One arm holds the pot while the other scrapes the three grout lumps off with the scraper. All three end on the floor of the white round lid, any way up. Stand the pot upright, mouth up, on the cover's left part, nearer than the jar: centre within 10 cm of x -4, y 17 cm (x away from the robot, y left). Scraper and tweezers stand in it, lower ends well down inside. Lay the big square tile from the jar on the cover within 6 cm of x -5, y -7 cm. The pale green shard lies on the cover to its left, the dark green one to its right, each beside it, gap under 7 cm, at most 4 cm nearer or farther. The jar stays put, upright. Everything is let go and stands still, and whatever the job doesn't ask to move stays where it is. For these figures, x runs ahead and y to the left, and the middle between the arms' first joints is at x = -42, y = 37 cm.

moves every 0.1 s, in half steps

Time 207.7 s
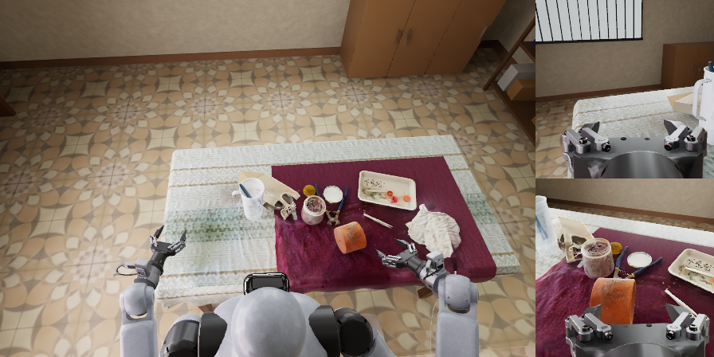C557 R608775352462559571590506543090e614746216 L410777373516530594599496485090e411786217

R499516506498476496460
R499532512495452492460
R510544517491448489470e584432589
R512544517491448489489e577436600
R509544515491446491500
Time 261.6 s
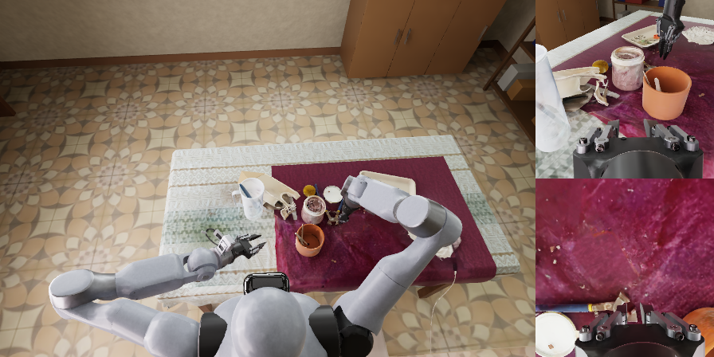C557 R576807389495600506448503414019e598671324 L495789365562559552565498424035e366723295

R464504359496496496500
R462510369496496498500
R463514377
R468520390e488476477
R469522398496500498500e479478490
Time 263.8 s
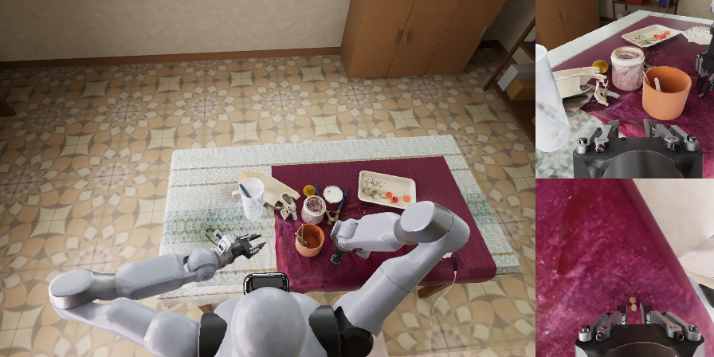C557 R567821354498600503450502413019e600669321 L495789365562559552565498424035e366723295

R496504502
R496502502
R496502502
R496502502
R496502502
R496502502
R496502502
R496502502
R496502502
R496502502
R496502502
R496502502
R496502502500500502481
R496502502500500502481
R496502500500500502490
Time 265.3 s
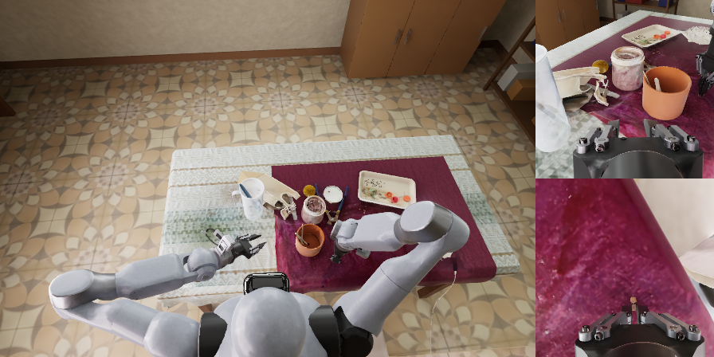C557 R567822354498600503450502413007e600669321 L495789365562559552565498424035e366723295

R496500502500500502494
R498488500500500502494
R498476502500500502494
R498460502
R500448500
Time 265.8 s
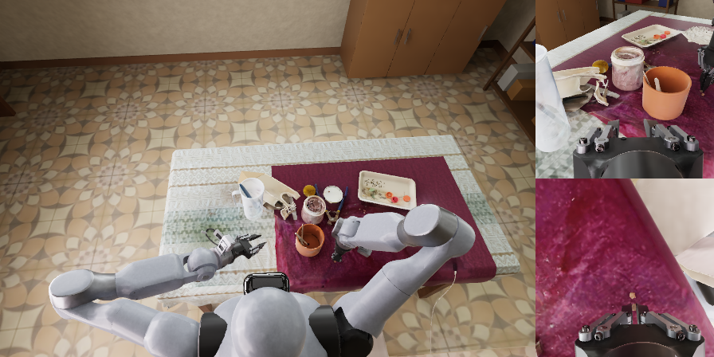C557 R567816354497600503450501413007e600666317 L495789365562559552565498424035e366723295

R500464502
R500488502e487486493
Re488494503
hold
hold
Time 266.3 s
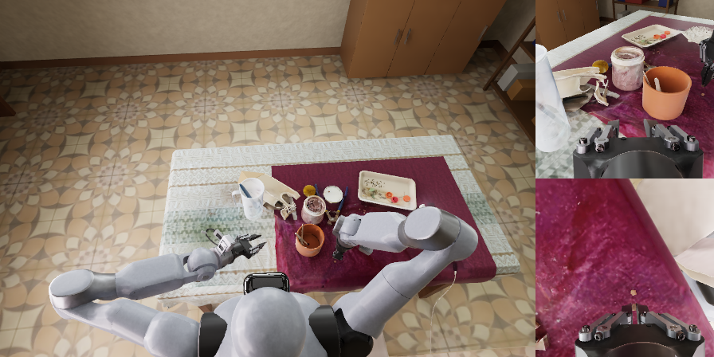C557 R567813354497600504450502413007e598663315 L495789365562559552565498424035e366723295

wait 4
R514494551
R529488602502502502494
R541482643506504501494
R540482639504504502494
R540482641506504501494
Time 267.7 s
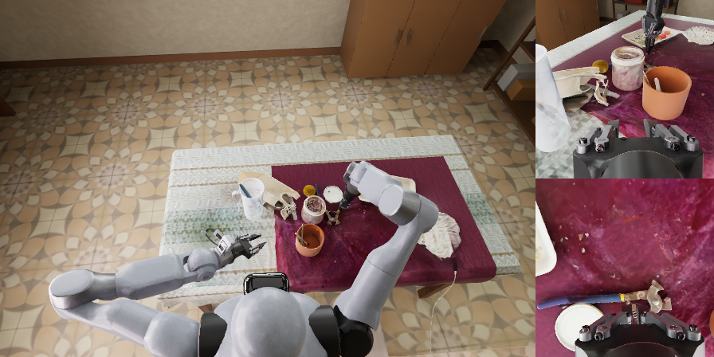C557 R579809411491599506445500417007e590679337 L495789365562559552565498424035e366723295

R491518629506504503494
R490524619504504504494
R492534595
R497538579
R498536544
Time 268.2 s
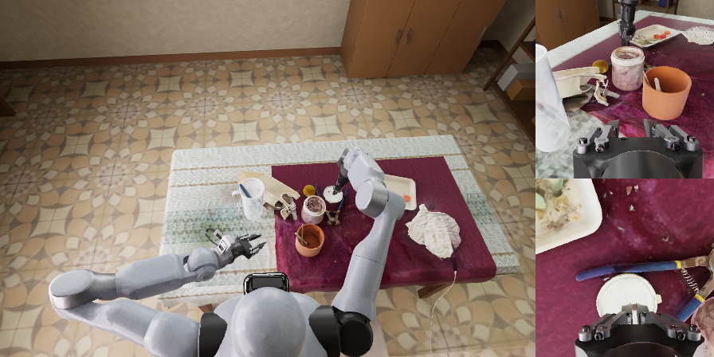C557 R577817434490599507443500418007e581697351 L495789365562559552565498424035e366723295

R500530522
R501514510
R501504506
R499498506
R498498504
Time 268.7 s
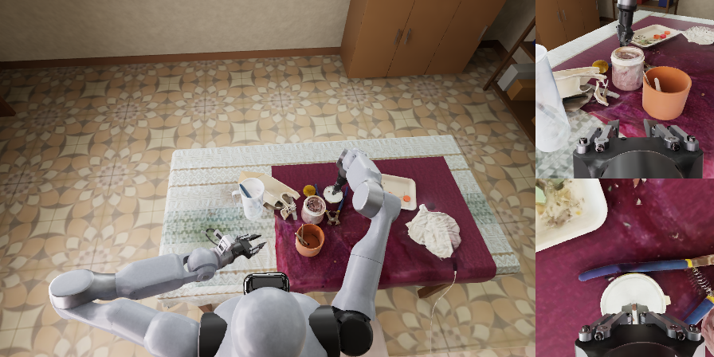C557 R577820435490599508443501418007e581700353 L495789365562559552565498424035e366723295

hold
hold
R500498502502502500514
R500498502502502500513
R500498498500500500511
hold
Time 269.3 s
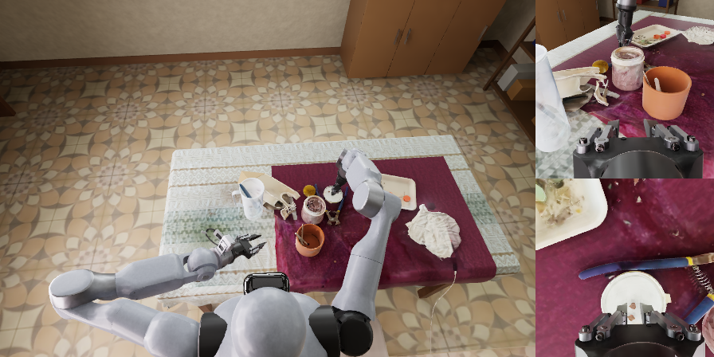C557 R576820436490599509443501418019e581699352 L495789365562559552565498424035e366723295

hold
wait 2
R504470496
R503440492
R508440459500500498500
R513460419498498496500
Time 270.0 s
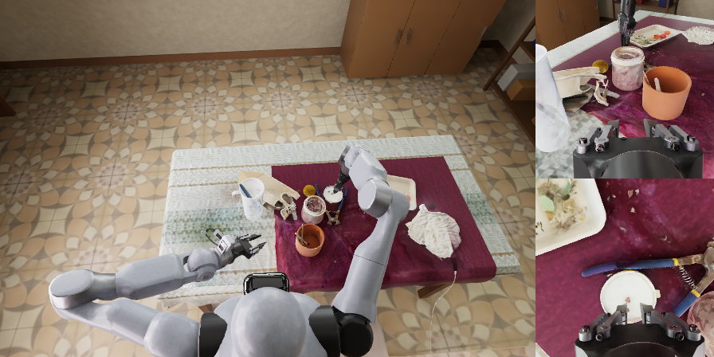C557 R577810431491599509444502417019e583690347 L495789365562559552565498424035e366723295

R514482380496496496500
R512488366496496496500
R504492359494496497500
R496494360494494497500
R484498363496494496500
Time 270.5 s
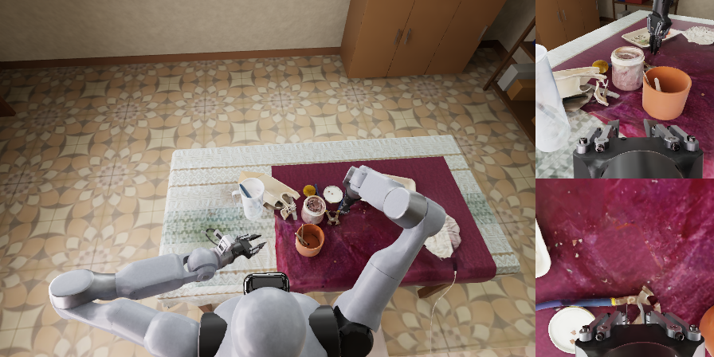C557 R579807399494600507447503415019e592672330 L495789365562559552565498424035e366723295

R478502361496496496500
R468504362496496496500
R466504364496496496500
R467510374496496498500
R472514384
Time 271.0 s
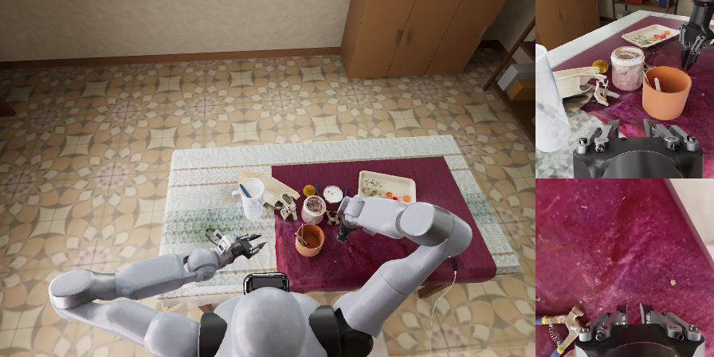C557 R572808368497600505450503413019e596663316 L495789365562559552565498424035e366723295

R475518396
R475522402e502490480
R487514439e495494492
R496504474
hold
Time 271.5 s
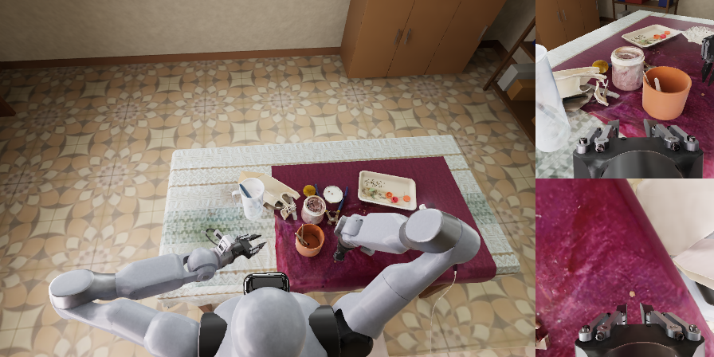C557 R568811353497600504450502413019e598662312 L495789365562559552565498424035e366723295

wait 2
R504524500
R508550497
R505550494
R504538498
R502526502
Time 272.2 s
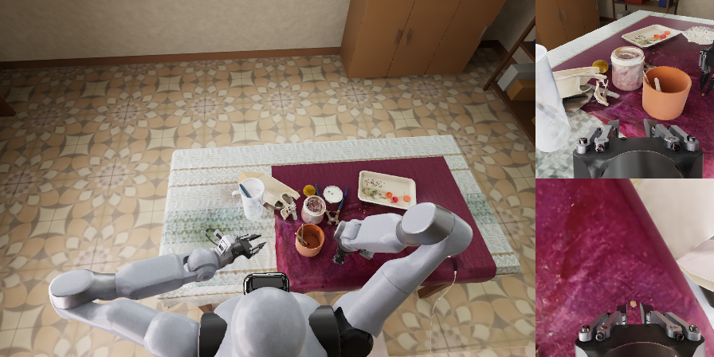C557 R569820353497600504450502413019e599666319 L495789365562559552565498424035e366723295

R500520500
R498510502
R500504502
hold
hold
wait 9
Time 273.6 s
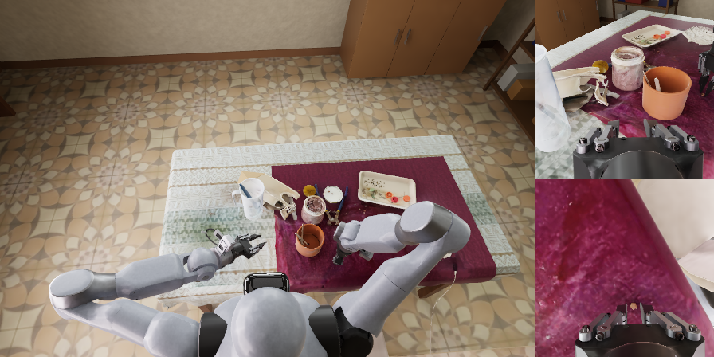C557 R569822353497600504450502413019e599668320 L495789365562559552565498424035e366723295

R500504502500500500482
R500504502500500500482
R498502496498500500489
R498502498498500500494
R500502498498500500494
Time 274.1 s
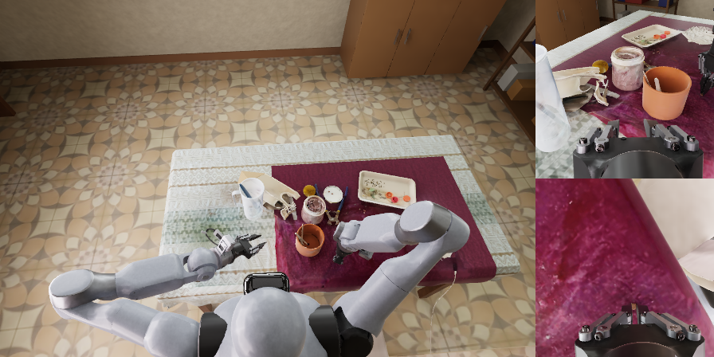C557 R569822353497600504450502413007e599668320 L495789365562559552565498424035e366723295

R500502500500500500494
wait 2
R502490500
R502478500
R502458500
R502446500
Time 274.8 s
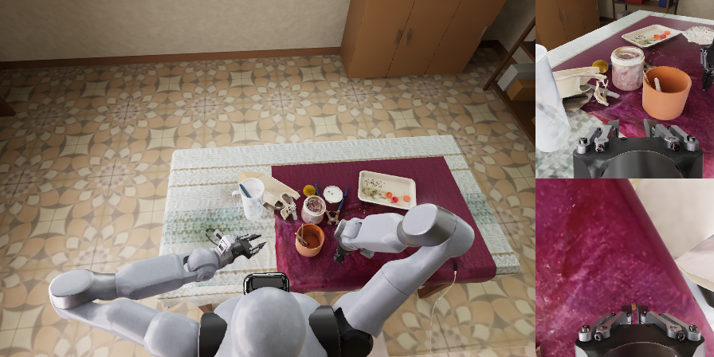C557 R569816353497600504450501413007e599665317 L495789365562559552565498424035e366723295

R502464502
R502488500
R504500496
hold
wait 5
R512492551
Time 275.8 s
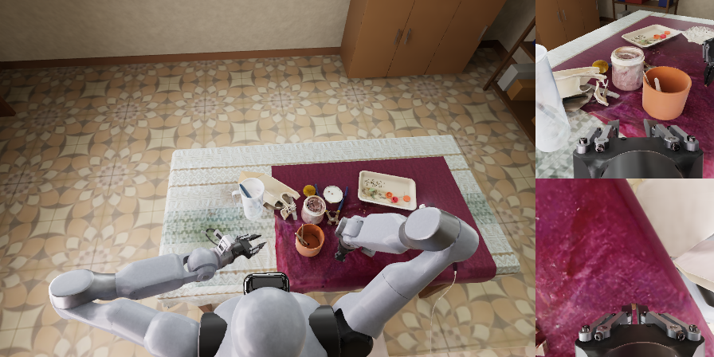C557 R570813354497600503450501413007e598663314 L495789365562559552565498424035e366723295

R523486602500502502494
R532484636504504502494
R530484636506504503494
R530484634504504504494
R530484634
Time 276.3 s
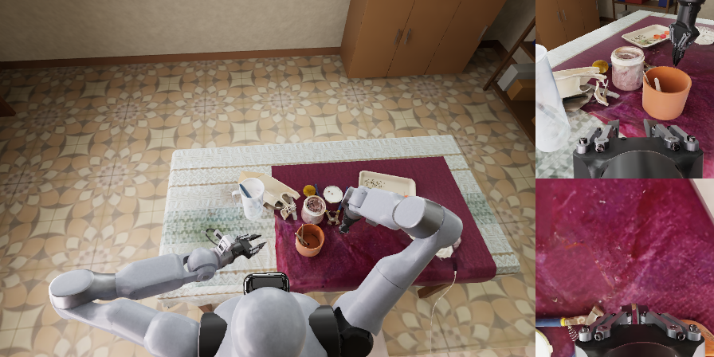C557 R577809384494600504448500415007e595668324 L495789365562559552565498424035e366723295

R526488636504502502494
R524490636506504503494
R516502635506506503494
R508510638506506505494
R499522625505504506494
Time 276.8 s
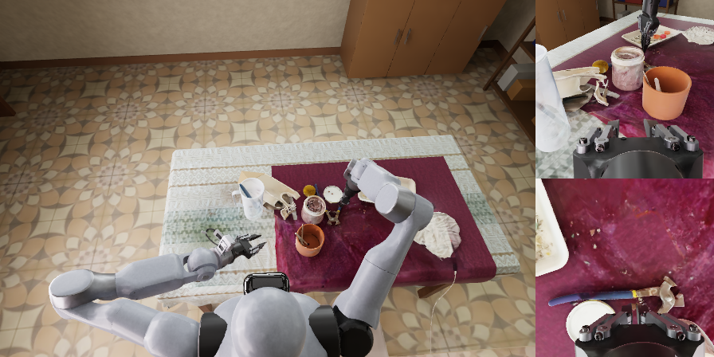C557 R581809416491599507444500417007e589681340 L495789365562559552565498424035e366723295

R502528616504506504494
R498538591
R500542572
R499540538
R500534518
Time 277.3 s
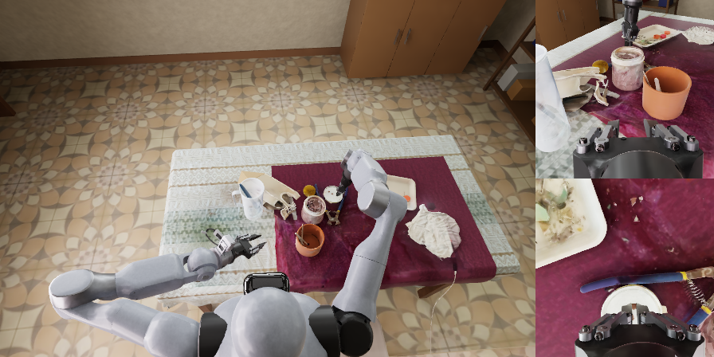C557 R581818433490599508443501418007e583697351 L495789365562559552565498424035e366723295

R499518506
R494506505
R494500505
R494502503
R496502500
R496502500
R496500500
R496500500
R496500500
R496500500
R496502500
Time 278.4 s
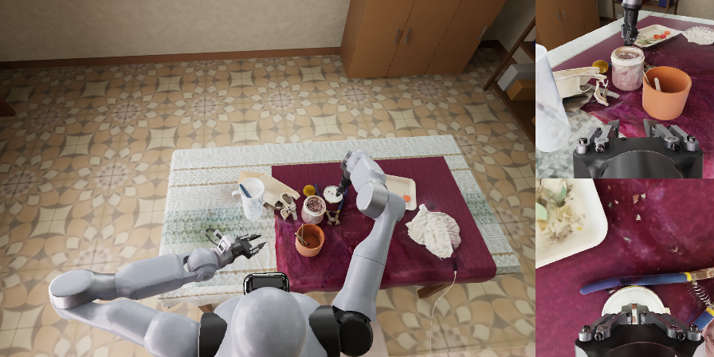C557 R581820433490599508443501418007e583699352 L495789365562559552565498424035e366723295

hold
hold
hold
R498500500500500500525
R500500500500500500525
R500500500500500500520
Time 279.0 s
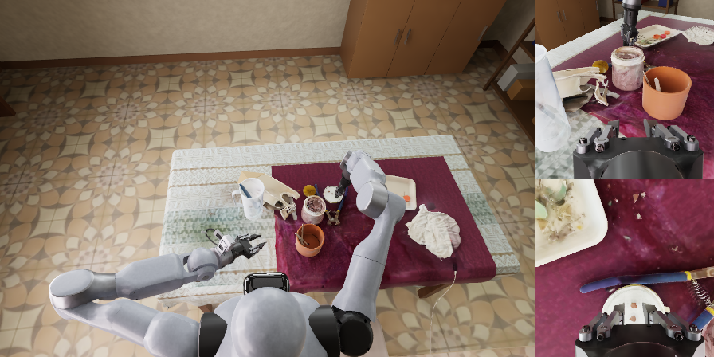C557 R581820433490599508443501418028e583698351 L495789365562559552565498424035e366723295

R500500500500500500506
hold
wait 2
R498468500500498500500
R498436498500496500500
R489414493502478496500
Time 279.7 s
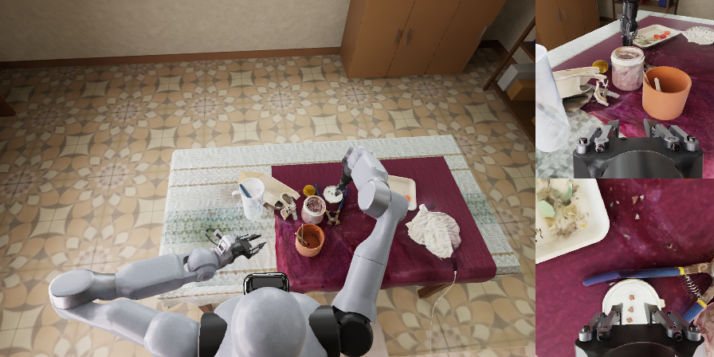C557 R580812433490599508446501416031e582693349 L495789365562559552565498424035e366723295

R478412482499462492500
R461414469497450492500
R455418466499444490500
R444432453499442490500
R431442444497442490500
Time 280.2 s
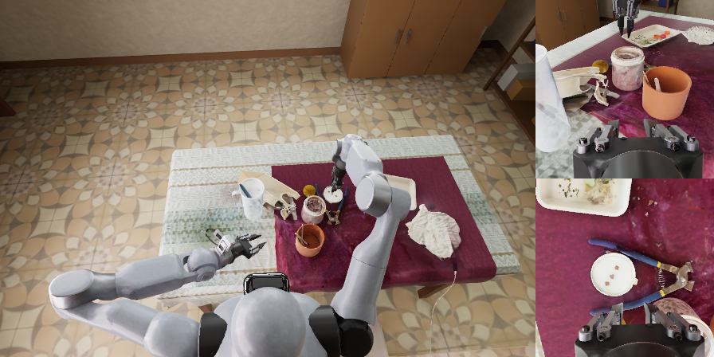C557 R568792424495600504491503400031e576677342 L495789365562559552565498424035e366723295

R424458434497446492500
R418468435499448492500
R424496436497468494500
R427518442498486498500e501484486
R461520463e516498495
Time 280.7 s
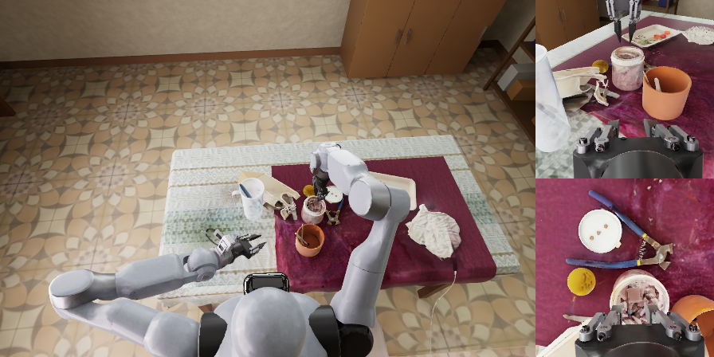C557 R550789409499600502521502402031e570666336 L495789365562559552565498424035e366723295

R485506485
hold
R504498502
hold
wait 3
R510524505500496500500
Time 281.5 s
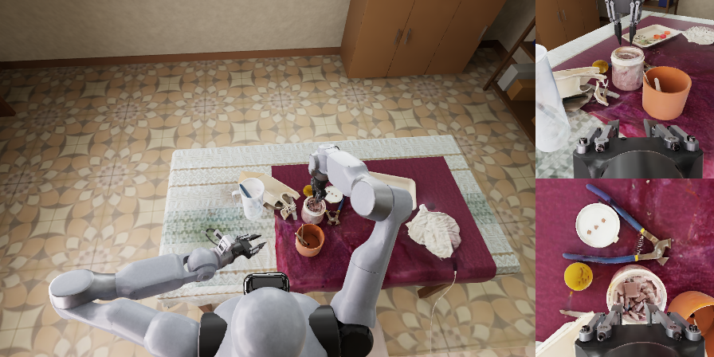C557 R549790409499600502522502403031e571667336 L495789365562559552565498424035e366723295

R519548510500492500500
R516552505498494500500
R510538503
R504526504e523522512
R502522502e525520510
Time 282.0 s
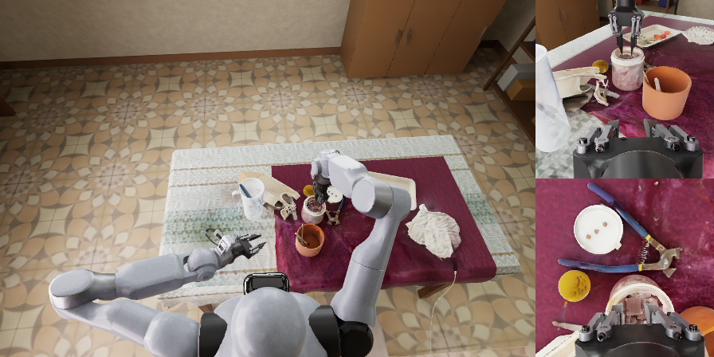C557 R553799410499600502525502403031e573672340 L495789365562559552565498424035e366723295

R494512499
R496504500
hold
hold
R498502500500498500469
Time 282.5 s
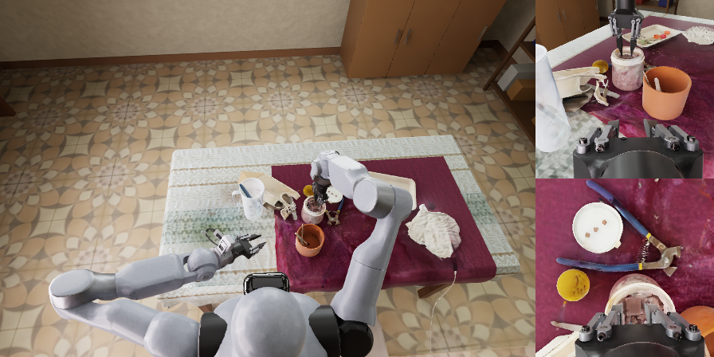C557 R552800410499600501526502403026e575673340 L495789365562559552565498424035e366723295

R498502500500498500469
R498502500500498500480
R498500500500498500482
R498500500500500500482
R498500500500500500482
R498502500
R496502500
R496500500
R498500498
R498494498
R498486498
R498472500
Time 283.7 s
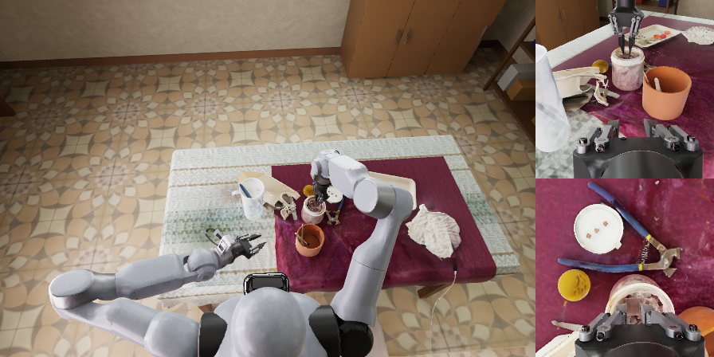C557 R553798410499600501526502404020e575672340 L495789365562559552565498424035e366723295

R496466500
R496458500e515486483
R496452500e517486482
R496470502
R496490504
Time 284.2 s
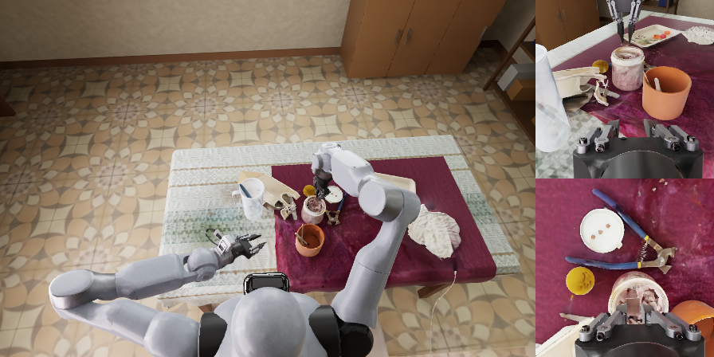C557 R552790410499600502526502404020e578669336 L495789365562559552565498424035e366723295

hold
hold
R541502466500518500490
R582504433500538500490
R603516413498546500490
R597528411498546500490
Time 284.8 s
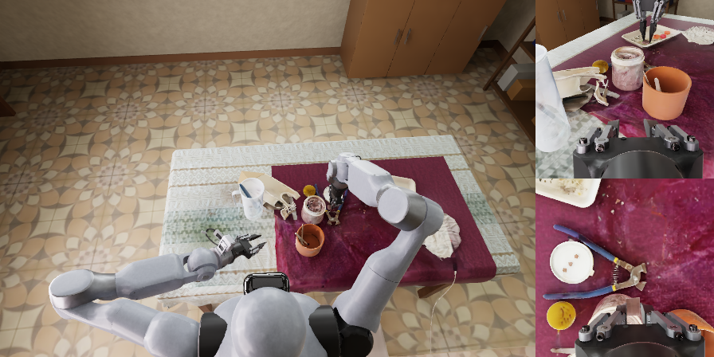C557 R568792399500600503500503400020e588666327 L495789365562559552565498424035e366723295

R593544416498546500490
R589556420498548502490
R587564418498548502490
R585566420498548500490
R576562427498538500490e546520472
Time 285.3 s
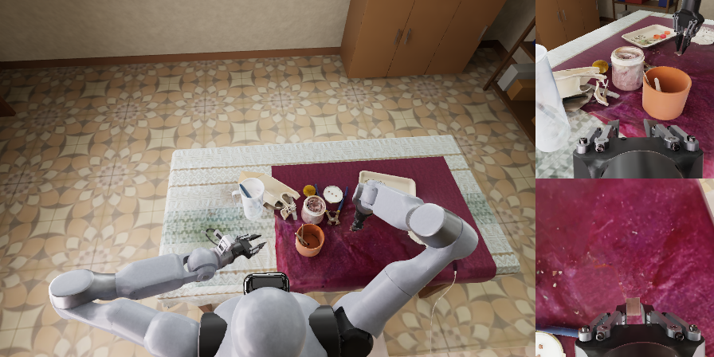C557 R591806381501600503459503409020e604669317 L495789365562559552565498424035e366723295

R570560434498528502490
R560556447498514500490
R546554456
R524542474
R509536485
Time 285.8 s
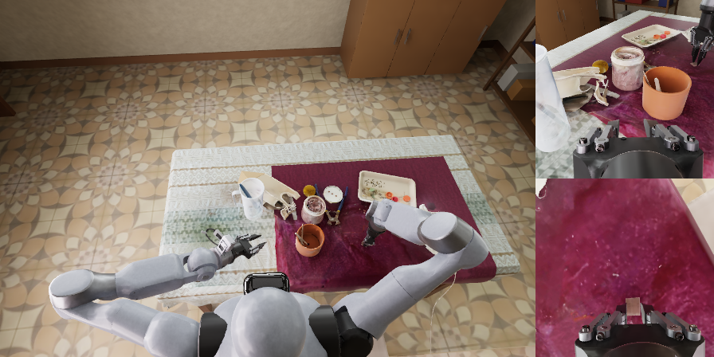C557 R603819371501600502451502413020e611675314 L495789365562559552565498424035e366723295

R500520496
R500508498
R498500502
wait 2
R498500502500500502514
R498500502500500502510
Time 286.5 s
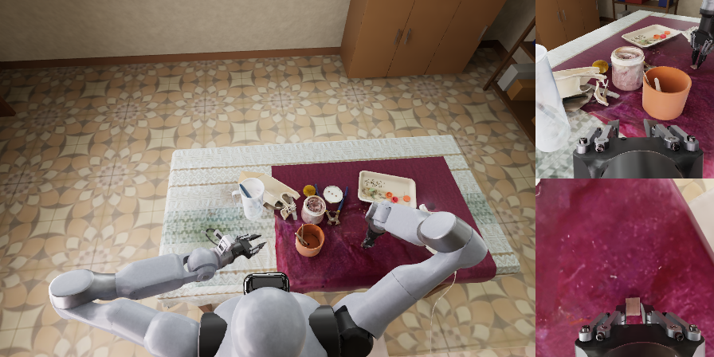C557 R603820370500600502451502413024e611676315 L495789365562559552565498424035e366723295

R500500500500500500508
hold
hold
hold
R501466506500504500500
R503434512502506500500
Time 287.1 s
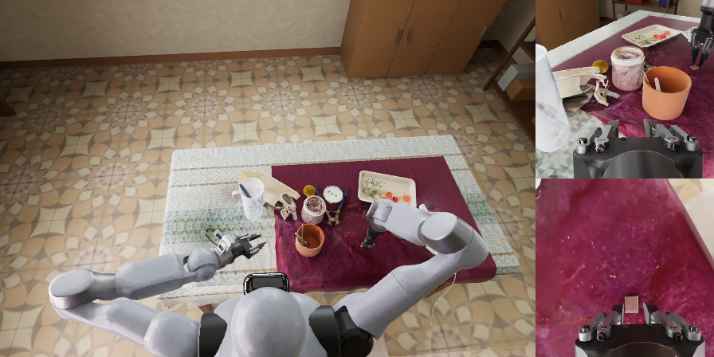C557 R603816371500600502449501414029e611675314 L495789365562559552565498424035e366723295

R519432559506526503500
R532448592508548505500
R545462627512560505500
R546472639513562507500e483528558
R551486642513564507500e470534575
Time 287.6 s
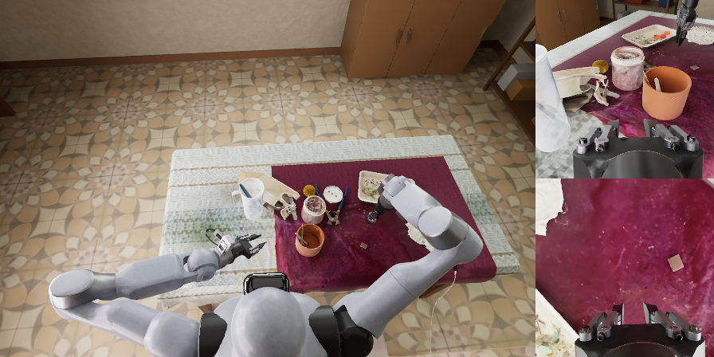C557 R611806397496599510415502447029e609677319 L495789365562559552565498424035e366723295

R557494644510564505500
R552504636510558505500
R550510632510550503500e457564586
R542518617506528501500e442570591
R545524602502508498500
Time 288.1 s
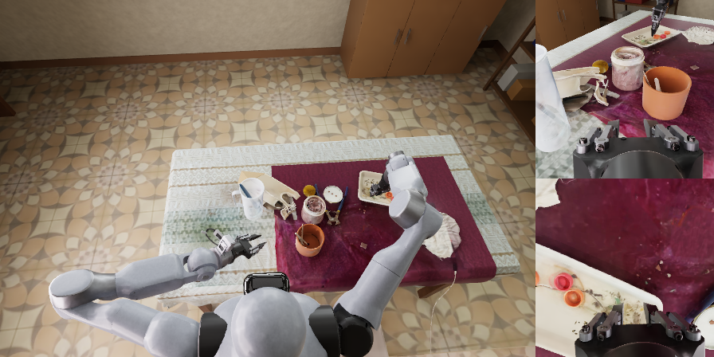C557 R621808428497598517401499484029e600691339 L495789365562559552565498424035e366723295

R533516557
R518502525
R503494506
hold
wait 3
R500524502500498500500
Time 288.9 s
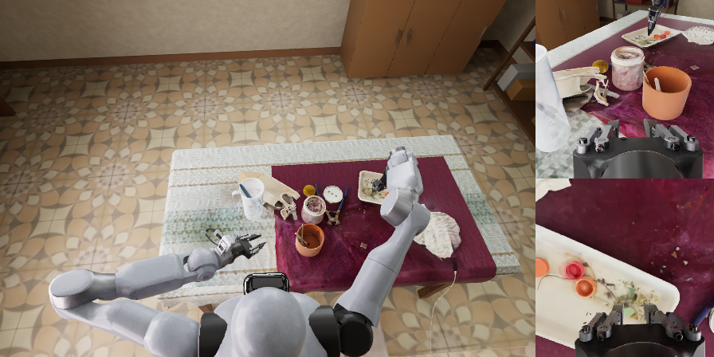C557 R624810433498598518401501485029e598699344 L495789365562559552565498424035e366723295

R502550500500494500500
R504554498
R504540498
R502526502e483514516
R502522500e479510516
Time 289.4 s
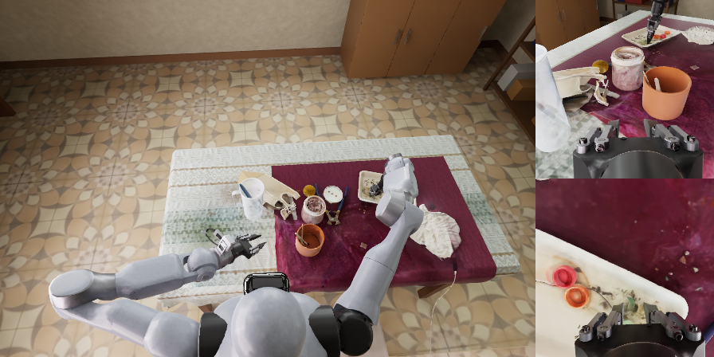C557 R624820433497598518402500482029e596705347 L495789365562559552565498424035e366723295

R508512497
R506508495
R504508496
R504506496
R504506496
R503506494
R503506494
R501506494
R501506494
R501506494
R502506496
R502506496
R502506496
R502504496500498500472
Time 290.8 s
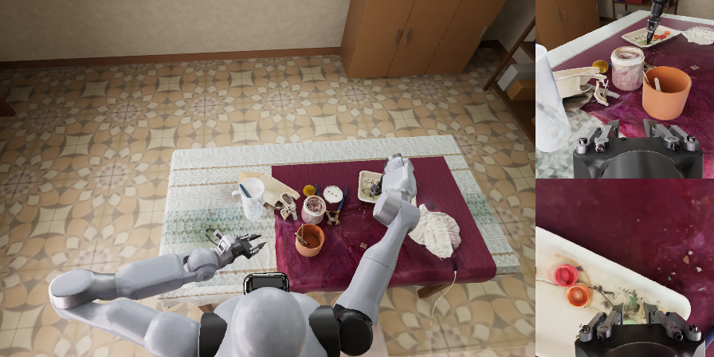C557 R625820434497598519402501482024e595705348 L495789365562559552565498424035e366723295

R502500496500498500472
R499500494498500500482
R500500496500500500489
R502500498500500500489
R500500500500500500489
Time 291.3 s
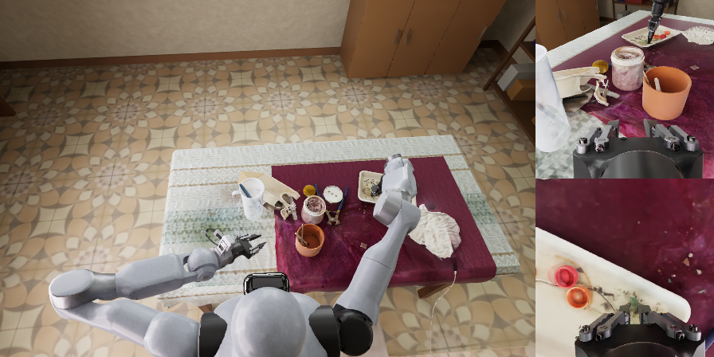C557 R625820433498598518402501481012e595704348 L495789365562559552565498424035e366723295

R502492500
R502484500
R502472502e484482503
R500464504e480476504
R502456504
R500452502
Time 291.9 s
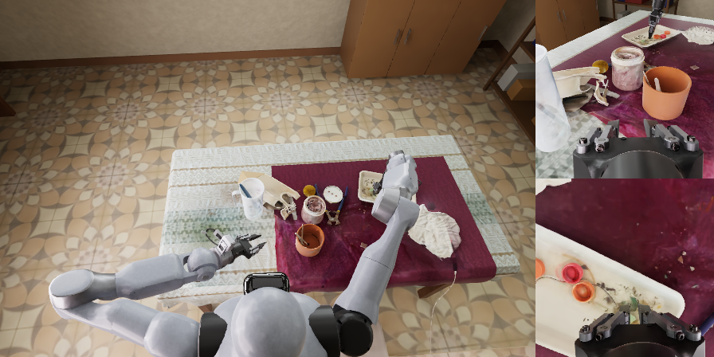C557 R625813433498598518402501481012e592700347 L495789365562559552565498424035e366723295

R500468502
R498486504
hold
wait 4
R493488446
R484478389
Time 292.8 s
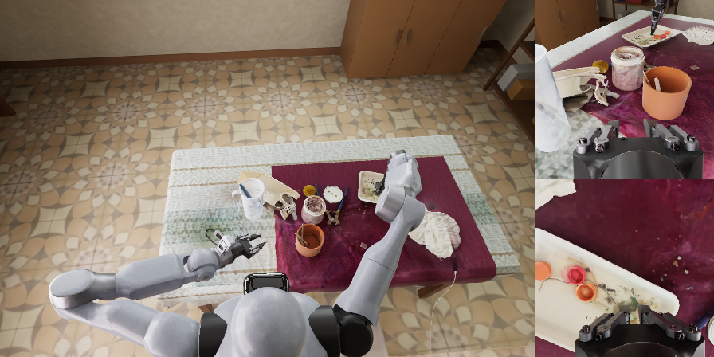C557 R625809427499598519402503481012e593692343 L495789365562559552565498424035e366723295

R473484356
R467498350
R467508348e513422423
R467514352e513436425
R472524360
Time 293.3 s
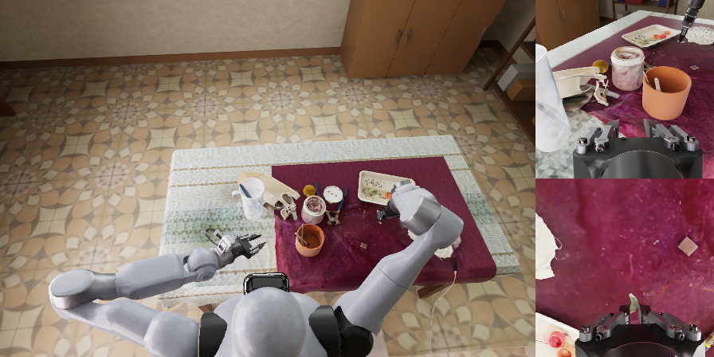C557 R620808392499598519402502481012e598670323 L495789365562559552565498424035e366723295

R473530374
R477542398
R481552419
R486548453
R492540479
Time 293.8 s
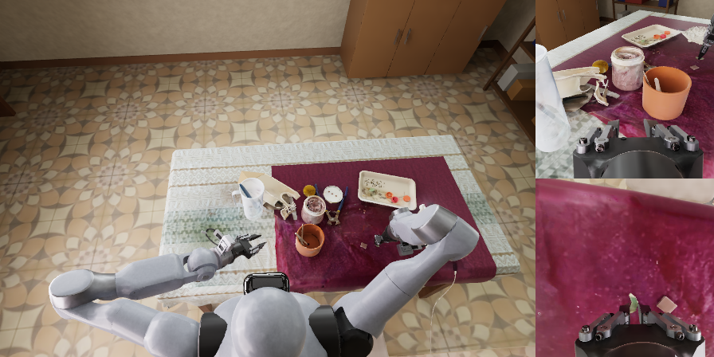C557 R616819372498598518402501481012e603668317 L495789365562559552565498424035e366723295

R496522496
R496508500
R496500504
hold
hold
hold
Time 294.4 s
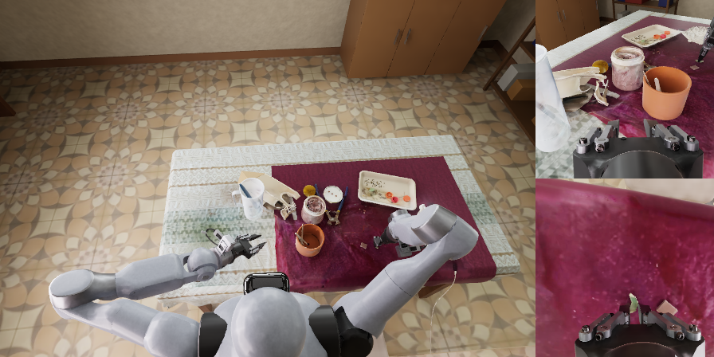C557 R616821372498598518402501481012e604670318 L495789365562559552565498424035e366723295

hold
hold
R500500500500500500528
R500500500500500500528
R500500500500500500523
R500500500500500500507
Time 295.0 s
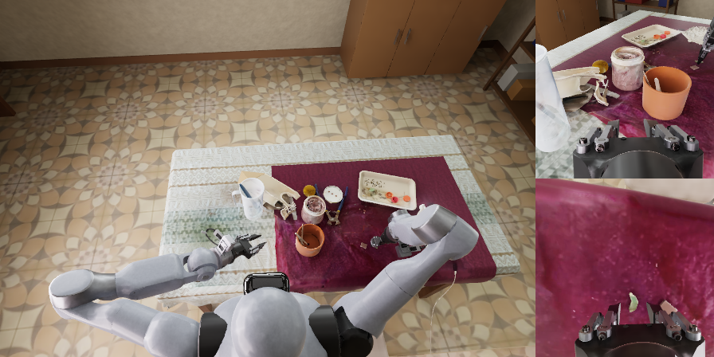C557 R616821372498598518402501481038e603669317 L495789365562559552565498424035e366723295

hold
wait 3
R500470504
R501440506
R510434545504500500500
R515448575506500501500
